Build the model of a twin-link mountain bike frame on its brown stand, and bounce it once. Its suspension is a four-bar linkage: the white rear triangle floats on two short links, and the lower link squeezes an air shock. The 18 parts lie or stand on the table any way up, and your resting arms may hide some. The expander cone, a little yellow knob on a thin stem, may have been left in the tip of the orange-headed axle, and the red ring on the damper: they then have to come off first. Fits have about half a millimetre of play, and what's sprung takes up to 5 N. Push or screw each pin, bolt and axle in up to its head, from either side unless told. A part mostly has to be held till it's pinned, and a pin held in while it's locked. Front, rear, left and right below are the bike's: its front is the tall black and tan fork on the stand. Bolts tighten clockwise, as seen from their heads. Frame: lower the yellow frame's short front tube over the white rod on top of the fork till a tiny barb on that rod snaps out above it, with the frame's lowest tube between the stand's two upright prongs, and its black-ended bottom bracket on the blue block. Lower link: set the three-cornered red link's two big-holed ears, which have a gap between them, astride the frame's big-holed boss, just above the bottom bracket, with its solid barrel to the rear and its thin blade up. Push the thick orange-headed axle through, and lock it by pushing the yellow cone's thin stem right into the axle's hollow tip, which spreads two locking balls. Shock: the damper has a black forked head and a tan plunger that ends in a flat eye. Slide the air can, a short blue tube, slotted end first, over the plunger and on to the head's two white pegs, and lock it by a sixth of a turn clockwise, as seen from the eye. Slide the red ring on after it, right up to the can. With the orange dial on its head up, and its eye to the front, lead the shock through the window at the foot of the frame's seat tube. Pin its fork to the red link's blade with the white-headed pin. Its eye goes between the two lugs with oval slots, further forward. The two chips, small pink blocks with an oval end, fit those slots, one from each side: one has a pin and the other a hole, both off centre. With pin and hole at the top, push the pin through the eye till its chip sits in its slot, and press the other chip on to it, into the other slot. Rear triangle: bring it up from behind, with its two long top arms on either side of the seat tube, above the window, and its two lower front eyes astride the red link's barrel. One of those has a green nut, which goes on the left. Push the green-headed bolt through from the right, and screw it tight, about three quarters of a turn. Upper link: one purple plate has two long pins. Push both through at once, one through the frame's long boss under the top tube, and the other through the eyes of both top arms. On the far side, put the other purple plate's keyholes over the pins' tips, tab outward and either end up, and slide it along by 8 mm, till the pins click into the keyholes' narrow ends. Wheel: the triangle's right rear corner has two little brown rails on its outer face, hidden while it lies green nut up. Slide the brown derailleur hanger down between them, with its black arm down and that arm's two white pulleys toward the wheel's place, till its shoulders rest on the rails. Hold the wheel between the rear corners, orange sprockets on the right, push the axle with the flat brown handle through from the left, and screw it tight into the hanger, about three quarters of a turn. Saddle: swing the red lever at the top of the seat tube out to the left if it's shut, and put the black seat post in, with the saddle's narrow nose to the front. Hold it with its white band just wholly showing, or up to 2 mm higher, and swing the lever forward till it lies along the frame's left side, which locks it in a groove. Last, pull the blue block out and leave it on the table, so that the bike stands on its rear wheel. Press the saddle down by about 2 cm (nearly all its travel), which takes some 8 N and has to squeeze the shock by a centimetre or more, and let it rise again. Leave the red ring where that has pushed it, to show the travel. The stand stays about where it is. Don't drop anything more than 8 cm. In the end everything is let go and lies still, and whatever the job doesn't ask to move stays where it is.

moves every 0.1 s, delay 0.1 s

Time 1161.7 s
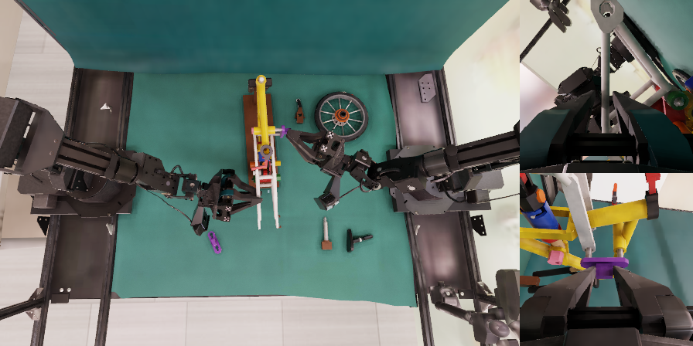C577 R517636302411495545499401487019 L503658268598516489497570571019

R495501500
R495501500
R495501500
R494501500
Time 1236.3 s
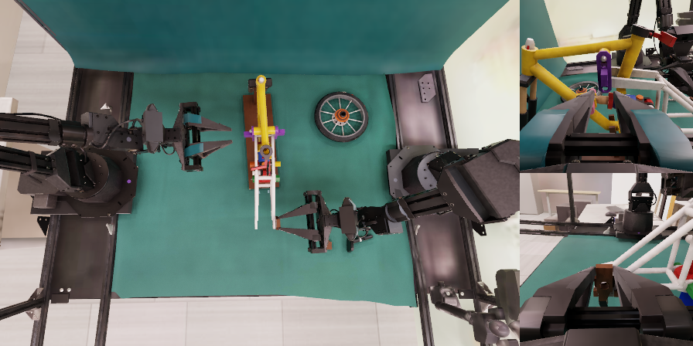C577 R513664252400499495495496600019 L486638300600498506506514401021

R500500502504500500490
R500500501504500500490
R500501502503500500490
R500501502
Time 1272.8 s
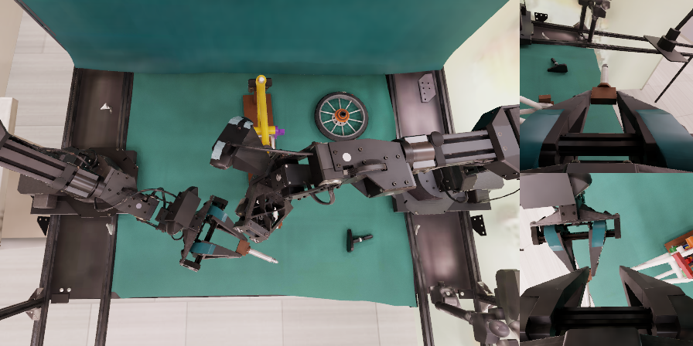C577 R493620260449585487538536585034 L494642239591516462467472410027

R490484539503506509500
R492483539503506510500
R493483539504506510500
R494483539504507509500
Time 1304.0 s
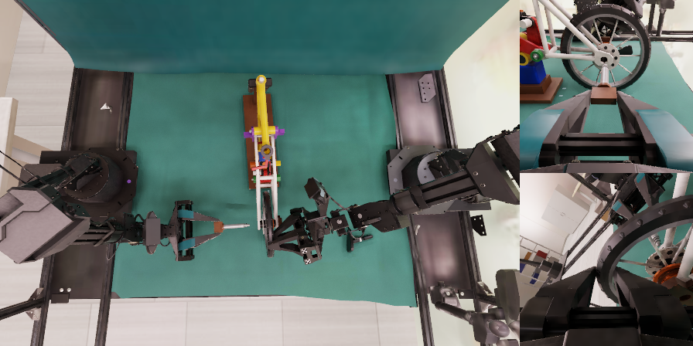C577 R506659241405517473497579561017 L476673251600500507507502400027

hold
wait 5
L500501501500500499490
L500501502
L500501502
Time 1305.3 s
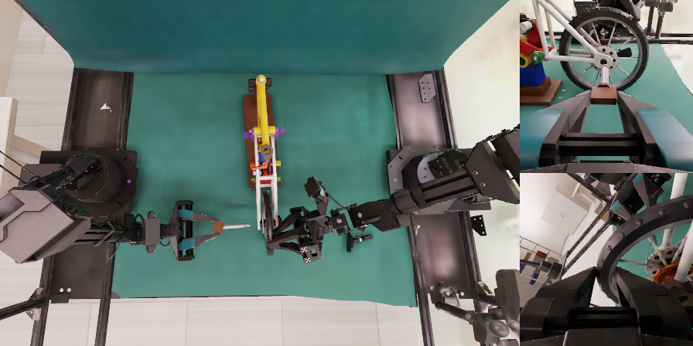C577 R506659241405517473497579561017 L477673251600499507507502400027

L507503502
L508503501
L509503500
L507503500
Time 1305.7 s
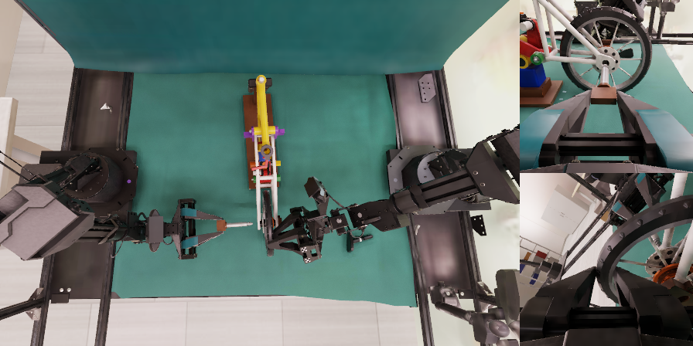C577 R506659241405517473497579561017 L479673251600499507507501400027

L505502500
L504502499
L505502500
L504502500
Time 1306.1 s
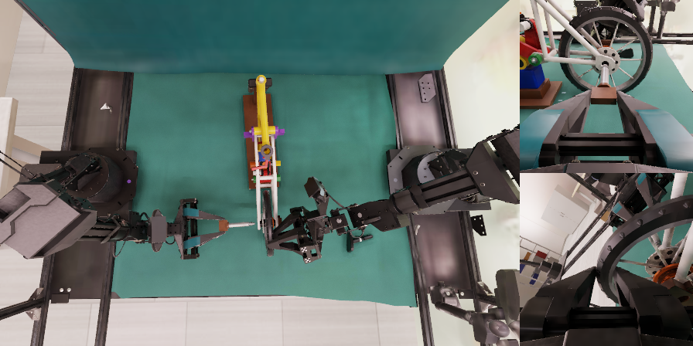C577 R506659241405517473497579561017 L480673251600499507507501400027

L503502500
L502502499
L502502499
L502502499
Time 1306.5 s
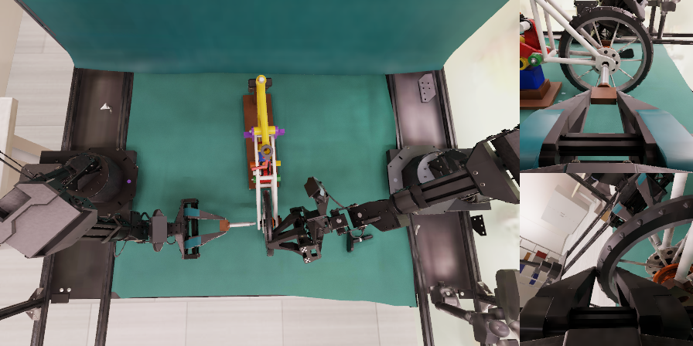C577 R506659241405517473497579561017 L480673251600499507507501400027

L501502500
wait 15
L502499500
L504500500500501499490
L506500501
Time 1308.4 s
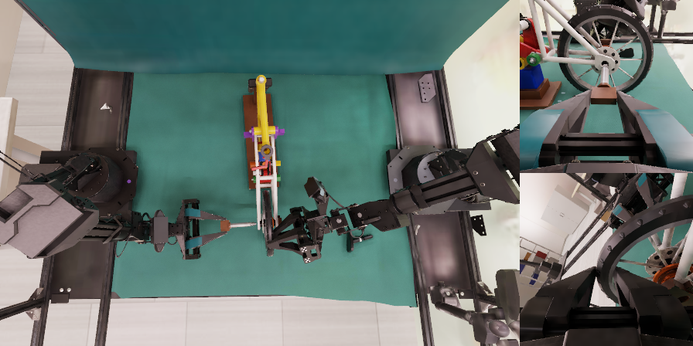C577 R506659241405517473497580561017 L481674251600499507507502400027

L506499501
L505499500
L505500500
L506500500
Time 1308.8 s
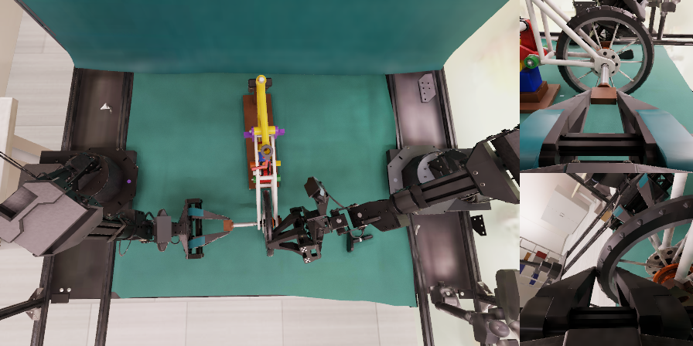C577 R506659241405517473497580561017 L483673252600499507507502400027

L506500500
L506500500
L506500501
L506499500
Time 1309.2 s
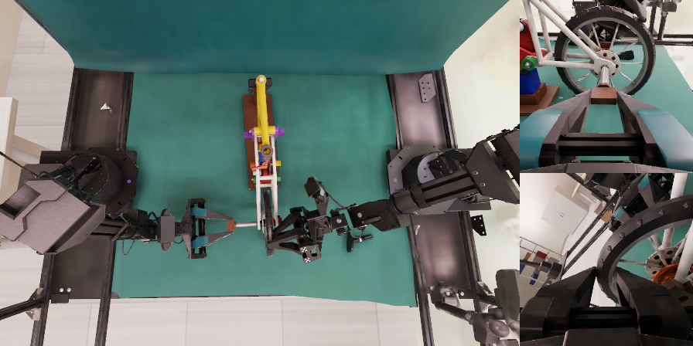C577 R506659241405517473497580561017 L485674252600499507507502400027

L506500499
L506499500
L506500500
L506499500
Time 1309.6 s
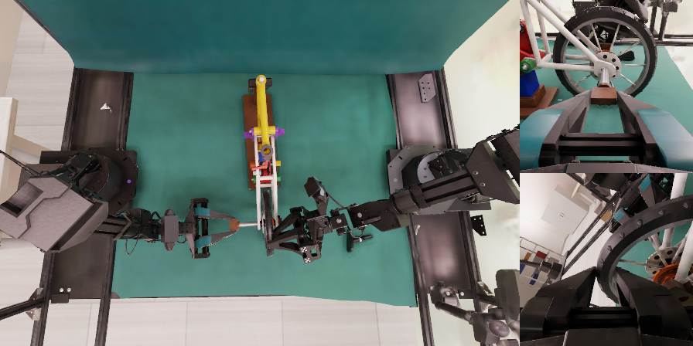C577 R506658241405517473497580561017 L487674252600499507507502400027

L506499500
L506500500
L506499500
L506499500
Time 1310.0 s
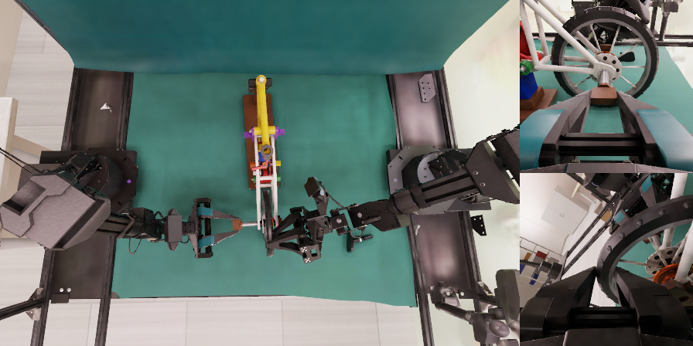C577 R506658241405517473497580561017 L489674252600499507507502400027

L506500500
L507499500
L507499499
L506499500
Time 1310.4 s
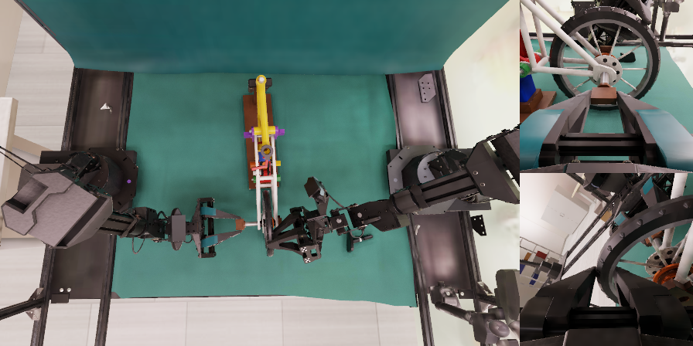C577 R506658241405517473497580561017 L491674252600499507507502400027

L506499500
L506500500
L507500500
L507499499
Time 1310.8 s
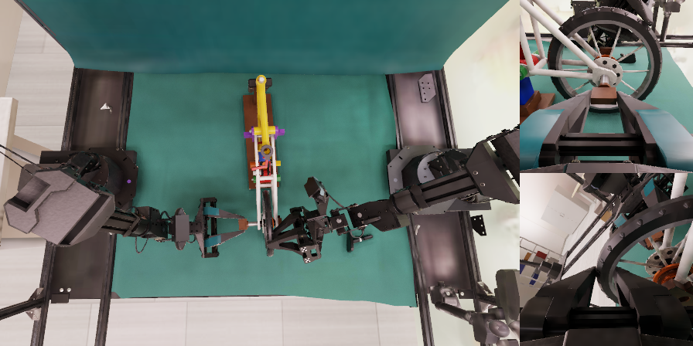C577 R506658241405517473497580561017 L493674252600499507507502400027

L506499499
L506499500
L506499500
L507499500
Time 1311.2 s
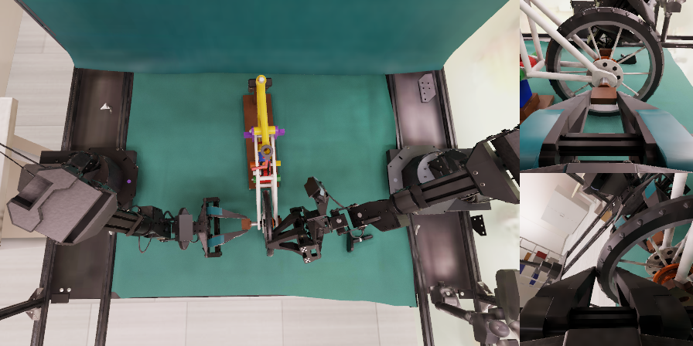C577 R506658241405517473497580561017 L495674253600499507507502400027

L507499500
L505499499
L504499500
L503499499
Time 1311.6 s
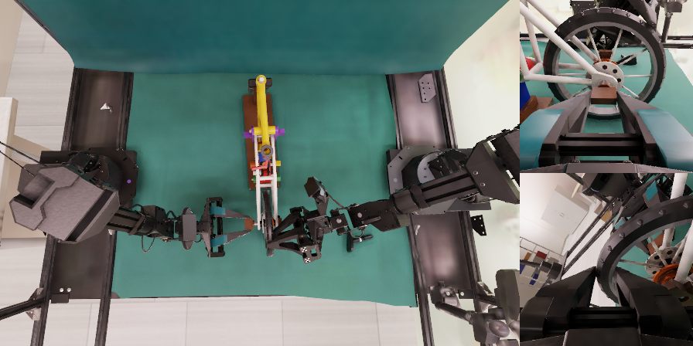C577 R506658241405517473497580561017 L496674253600499507507502400027

L503499499
L503499499
L503499500
L500500500
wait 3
L500500500500500500514
L500500500500500500512
L500500500500500500510
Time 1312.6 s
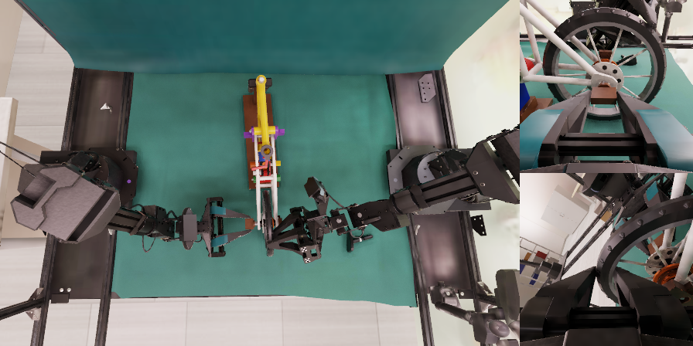C577 R506658241405517473497580561017 L497674253600499507507502400033

hold
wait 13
L500500500500500501500
L500500500501500502500
L500499500478500500500
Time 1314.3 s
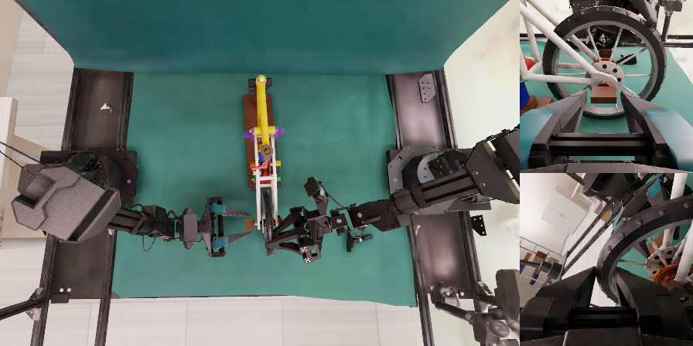C577 R506658241405517473497580561017 L497674253600500507507502400038

L500497500455500498500
L501496500441501496500
L500496500439501496500
L500495500440500496500
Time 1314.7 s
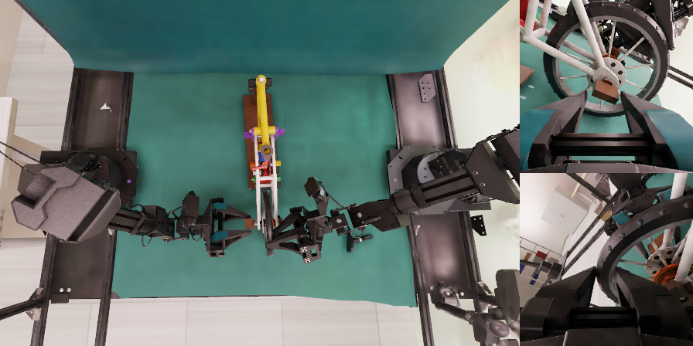C577 R506658241405517473497580561017 L497675252600501506506440420038

L500495501440500496500
L500495501440500496500
L500495501440500496500
L500495501463500497500
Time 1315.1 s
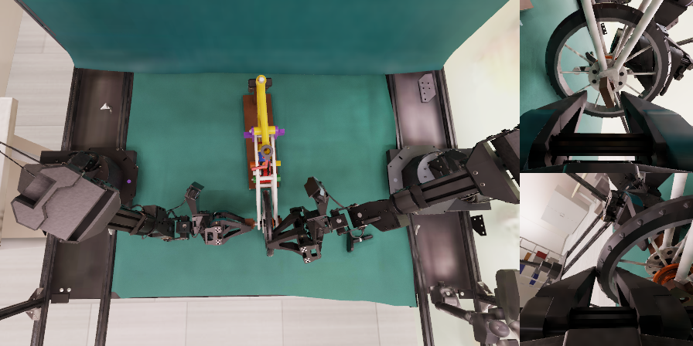C577 R506658241405517473497580561017 L497675252600501506503403477038

L500496502485500498500
L500496502
L500496502
L500497502
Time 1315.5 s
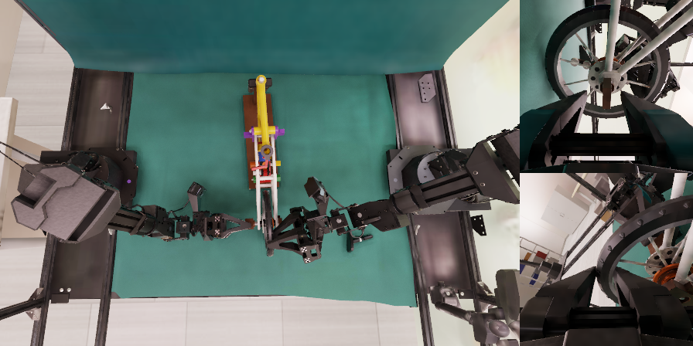C577 R506658241405517473497580561017 L497675252600501506501400500038

L500497502
L500496501
L500497501
L500498501
hold
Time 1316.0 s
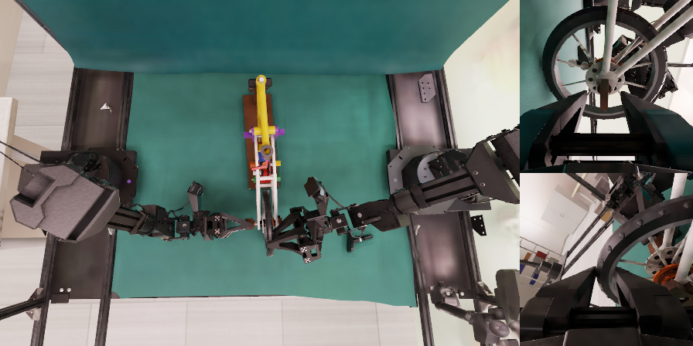C577 R506658241405517473497580561017 L497674252600500507500400500038

hold
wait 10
L500500500500500500462
L500500499500500500462
L500500500500500500477
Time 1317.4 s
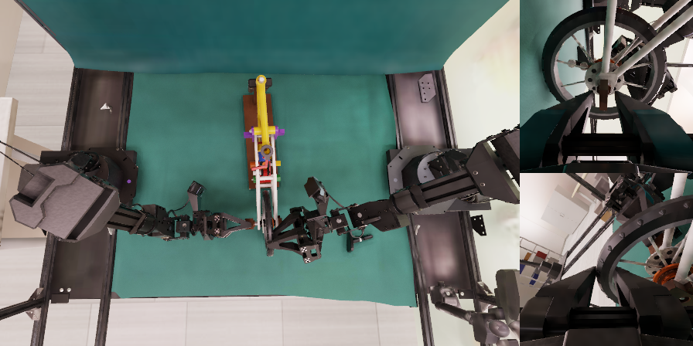C577 R506658241405517473497580561017 L497674253600500507500400500016

L500500499500500500493
L500500500500500500493
L500500499500500500493
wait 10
L500500500522500501493
L502500500544500503493
L503500501555499504493
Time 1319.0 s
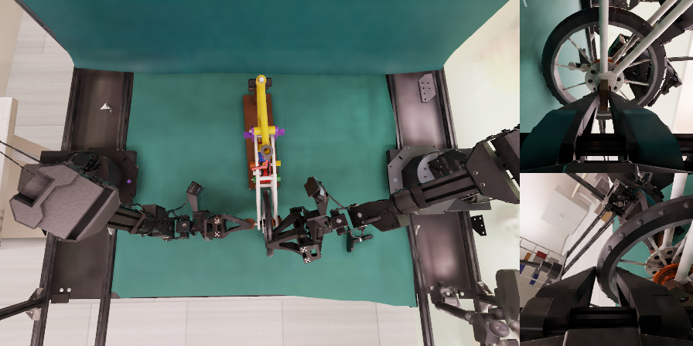C577 R506658241405517473497580561017 L497674253600500507501402482008

L504500501556499504493
L504500500556499503493
L504500500556500503493
L504500500557499503493
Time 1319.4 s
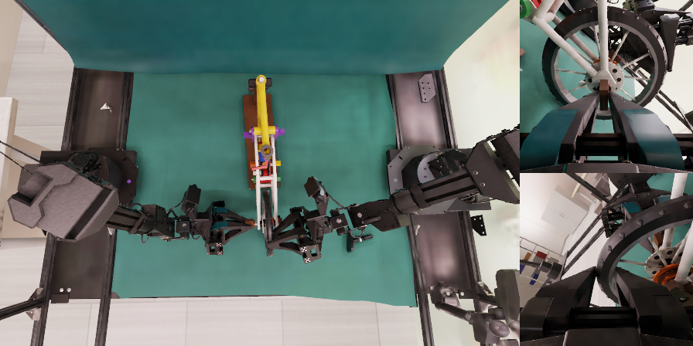C577 R506658241405517473497580561017 L497674253600501506506448415008

L503500500557499503493
L503500500556499503493
L503500500556499503493
L504500500556499503493
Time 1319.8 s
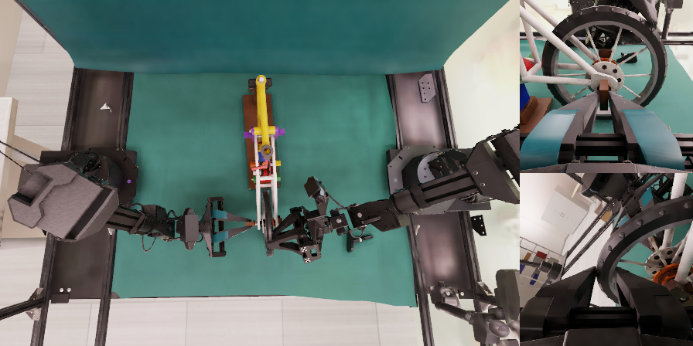C577 R506658241405517473497580561017 L497674253600501507506513401008

L505500499555500503493
L505500499555499503493
L505500500555499503493
L504500500555499502493
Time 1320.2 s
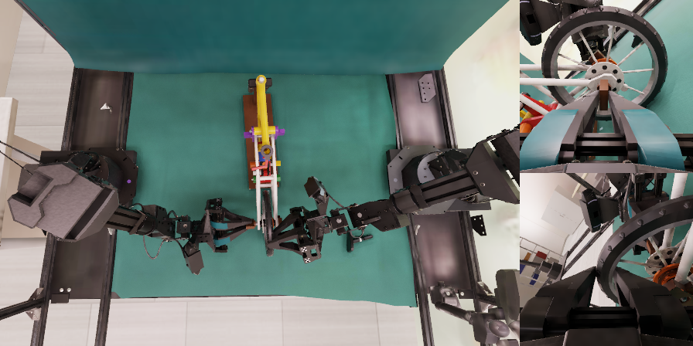C577 R506658241405517473497580561017 L497674253600501507504578437008

L504500499555500502493
L504501500555500503493
L504501500555499503493
L504501500534500501493
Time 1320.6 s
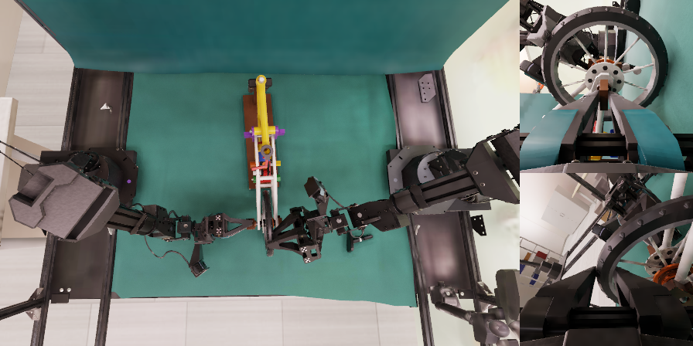C577 R506658241405517473497580561017 L498674253600501507498599517008

L506501499512500500493
L506501500
L505501500
L500500500500500500493
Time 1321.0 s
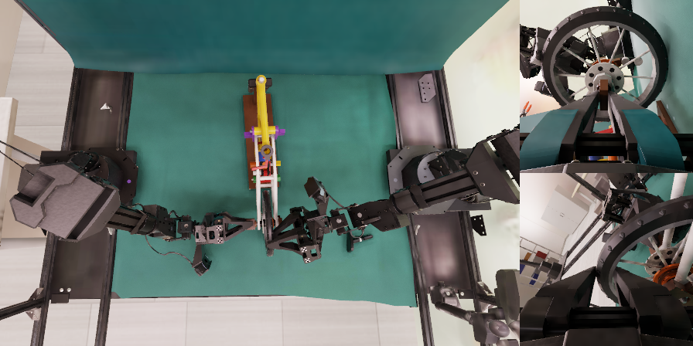C577 R506658241405517473497580561017 L498674253600501507497596529008

hold
hold
hold
hold
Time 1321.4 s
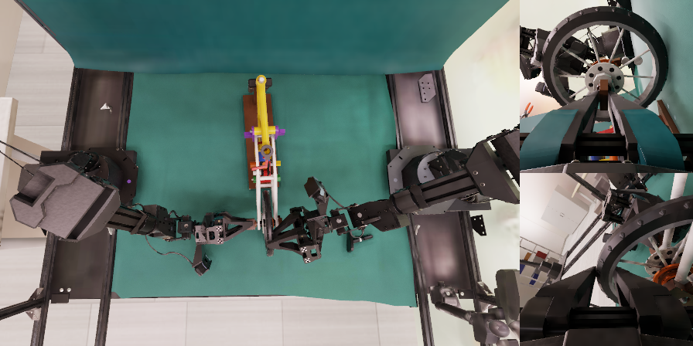C577 R506658241405517473497580561017 L498674253600501507497595530008

hold
hold
hold
hold
hold
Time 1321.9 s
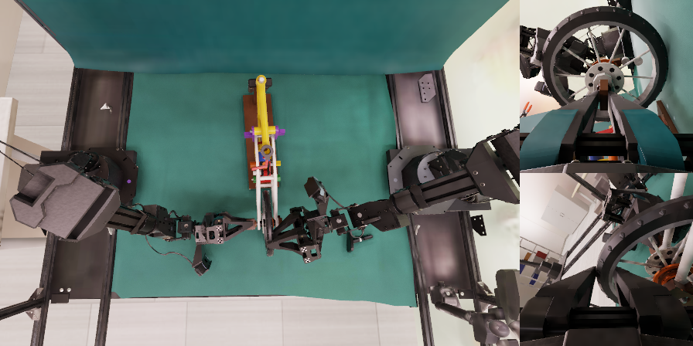C577 R506658241405517473497580561017 L498674253600501507497596529008

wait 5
L500500500500500500531
L500500500500500500531
L500500500500500500523
L500500500500500500505
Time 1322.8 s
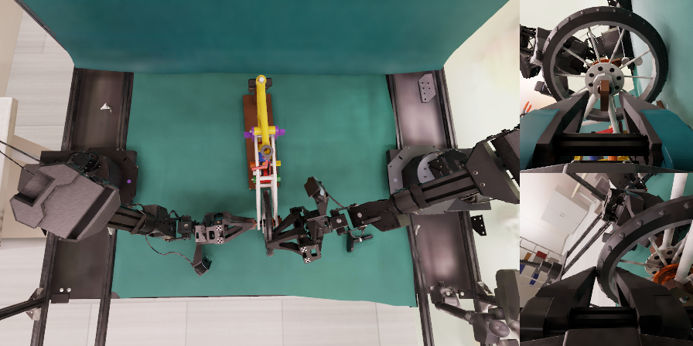C577 R506658241405517473497580561017 L498674253600501507497596529036

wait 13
L500500499
L499500499
L499500499478500498500
L499501498456500497500
L499501499444501496500
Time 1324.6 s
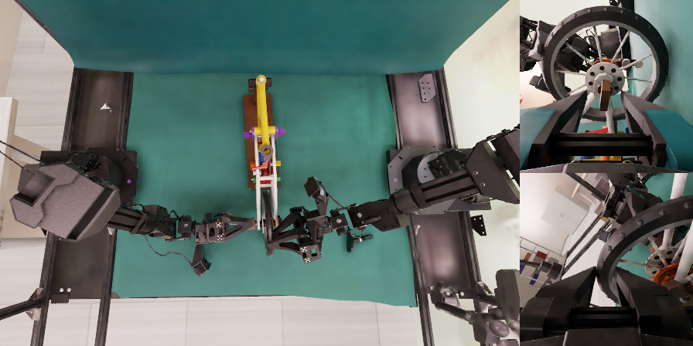C577 R506658241405517473497580561017 L498674253600501507499599511038

L499501498442501496500
L499501498441501497500
L499502498441501497500
L499502498441501497500
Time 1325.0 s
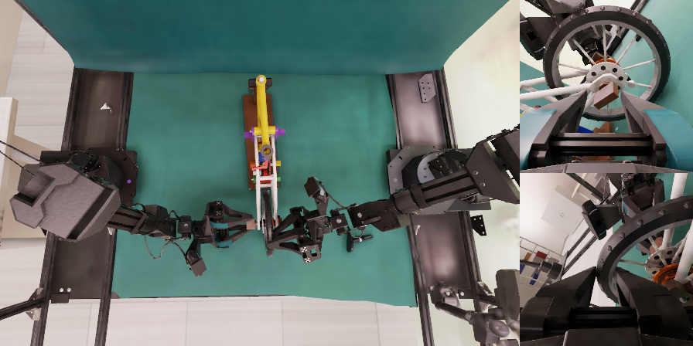C577 R506658241405517473497580561017 L498674253600500507504579439038

L499500498441501497500
L499500498442501497500
L499500498442501497500
L499499498442501496500
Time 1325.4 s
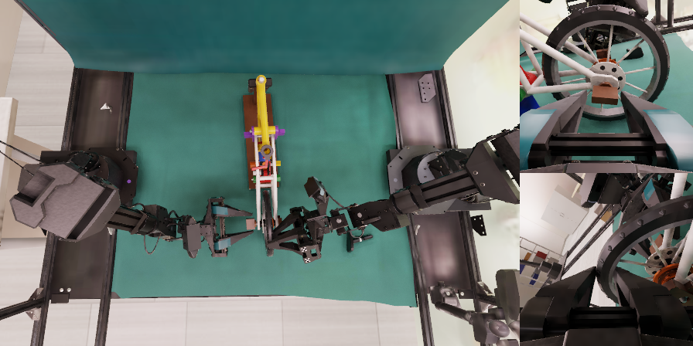C577 R506658241405517473497580561017 L498674253600501507507502400038

L499499499442501496500
L499499499442501496500
L499500499442501497500
L499499499443501497500
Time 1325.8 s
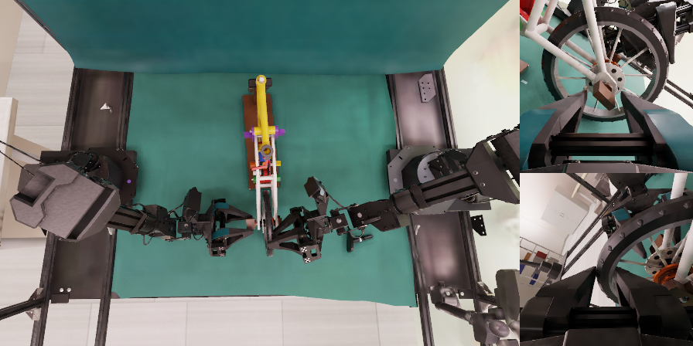C577 R506658241405517473497580561017 L498674253600501507506437422038

L499500499443501497500
L499499500465501498500
L499499500488500499500
hold
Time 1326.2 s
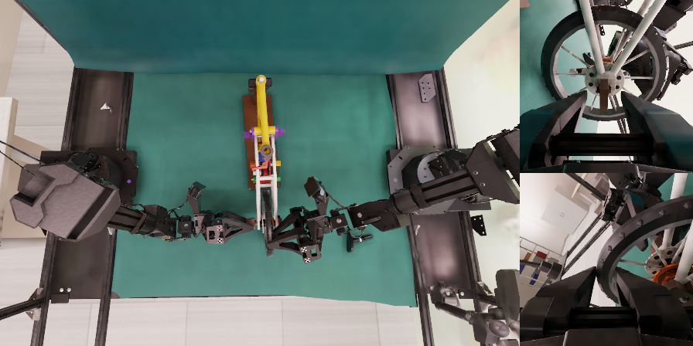C577 R506658241405517473497580561017 L498674252600501507502404472038

hold
hold
hold
hold
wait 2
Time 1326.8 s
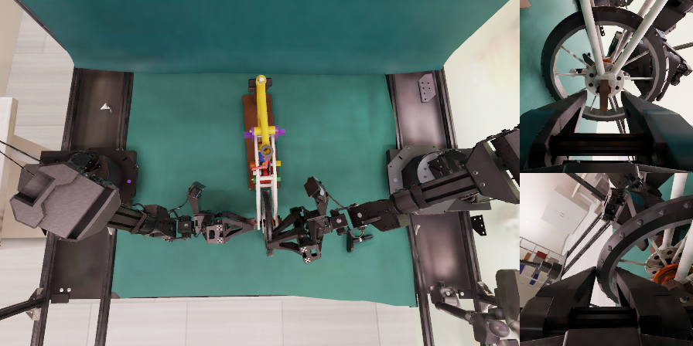C577 R506658241405517473497580561017 L498674253600500507502404472038

hold
hold
L499500500500500500462
L499500500500500500462
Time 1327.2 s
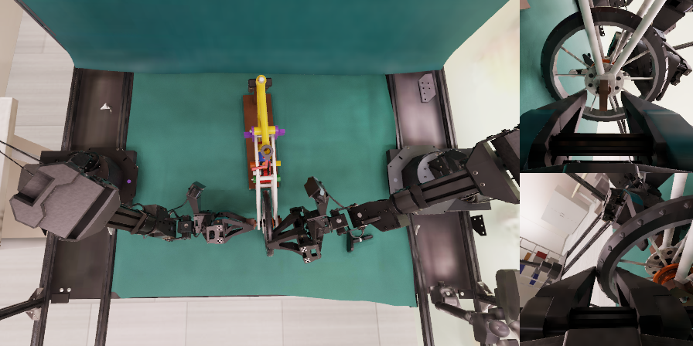C577 R506658241405517473497580561017 L498674253600500507502404471024

L499500500500500500477
L499501500500501500493
L499501500500501500493
L500500500500500500493
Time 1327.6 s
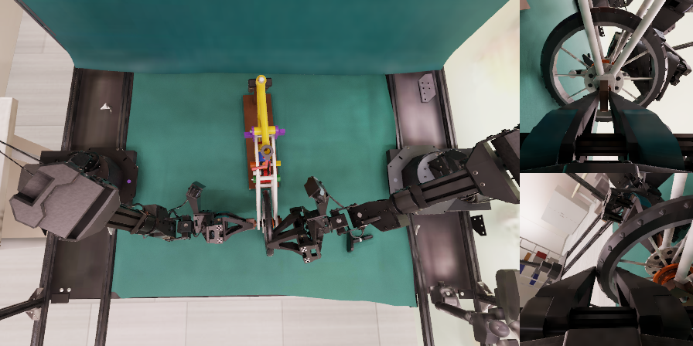C577 R506658241405517473497580561017 L498674253600500507502404471009

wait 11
L500500500519500501493
L502500500538500502493
L503500500549500503493
L504501500551499503493
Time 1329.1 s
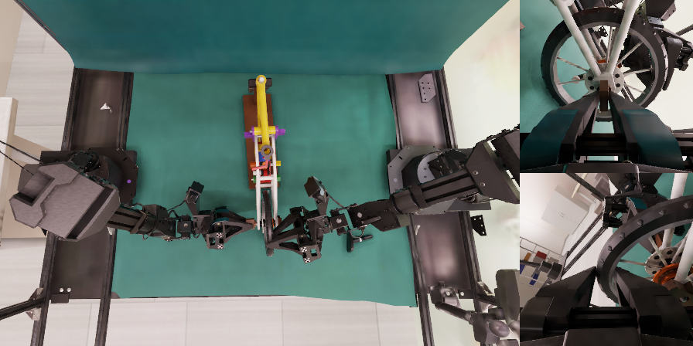C577 R506658241405517473497580561017 L498674253600500507505423437008

L506501500552499503493
L507500500552499503493
L507500500542500503493
L506500500533500502493
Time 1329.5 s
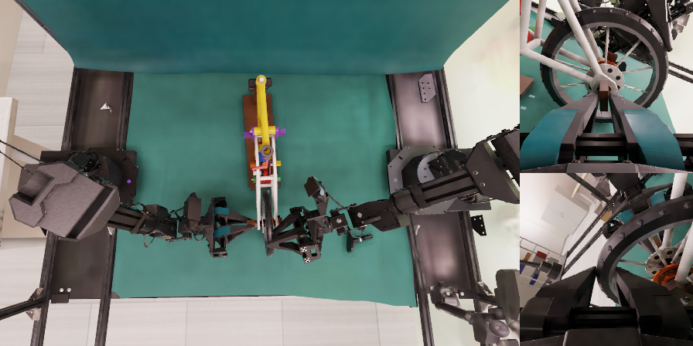C577 R506658241405517473497580561017 L498674253600501507507470405008

L505500500529500501493
L504500500528499501493
L503500501528499501493
L503500500528500501493
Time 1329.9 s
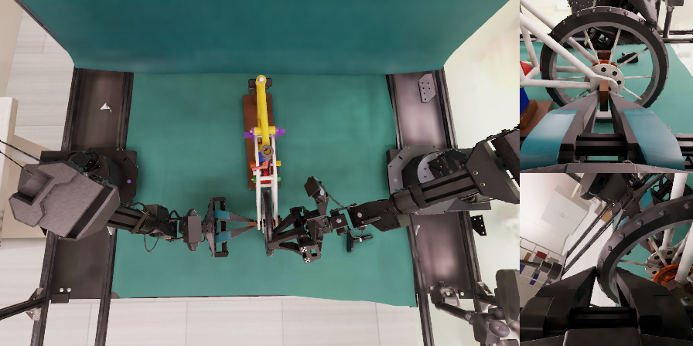C577 R506658241405517473497580561017 L499674253600501507507515401008

L503500500527500501493
L505500500527500501493
L506500500528499501493
L506500500528499501493
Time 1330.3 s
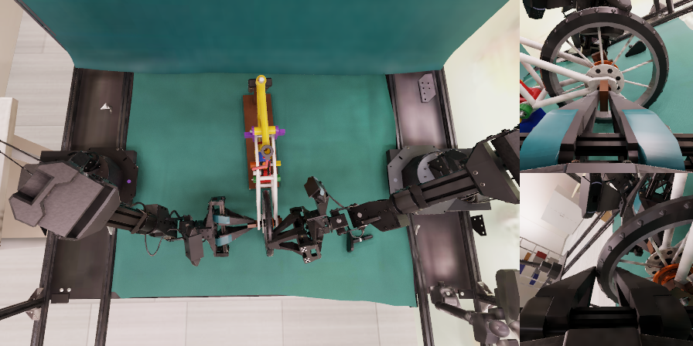C577 R506658241405517473497580561017 L499674253600501507505546411008

L505500500527499501493
L504500500527499501493
L503500500527499500493
L503500499527500500493
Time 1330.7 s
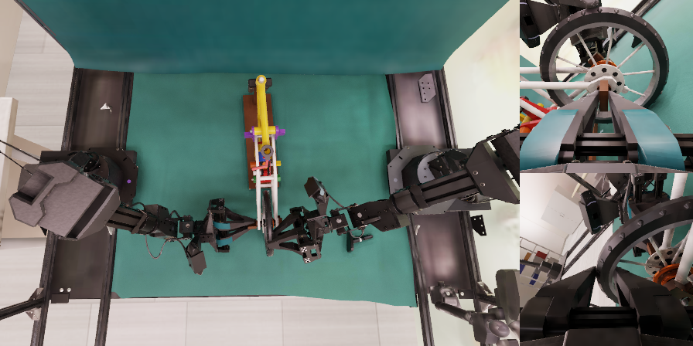C577 R506658241405517473497580561017 L499674253600501507503575434008

L503501500527500501493
L503501500527499501493
L503500500527499500493
L503500500527499500493
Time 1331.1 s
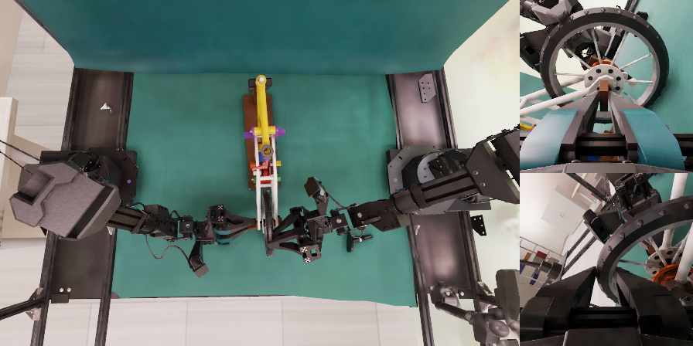C577 R506658241405517473497580561017 L499674253600501507501594466008

L504500500527500500493
L504501499527500501493
L500500500500500500493
L500500500500500500493
